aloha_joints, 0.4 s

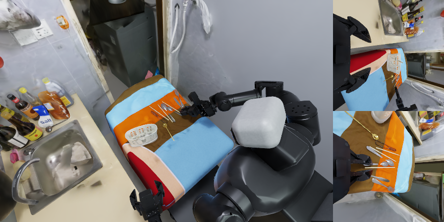R joints -53 -51 80 -103 -87 18 -38, 539 -147 37, 68 20 -71, 26 -96 -1, 16. L joints 57 7 50 -162 28 50 -33, 263 338 179, 77 -21 -60, -27 -96 -1, 92. Camera 84 341 1032, 44 -34 -83, -61 -79 0
[1.000, 0.128, 0.867, -2.824, 0.485, 0.869, -0.571, 1.00, -0.925, -0.892, 1.390, -1.803, -1.516, 0.321, -0.668, 0.17]

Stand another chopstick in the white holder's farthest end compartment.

[1.000, 0.128, 0.867, -2.824, 0.485, 0.869, -0.571, 1.00, -0.926, -0.894, 1.395, -1.799, -1.507, 0.325, -0.664, 0.17]
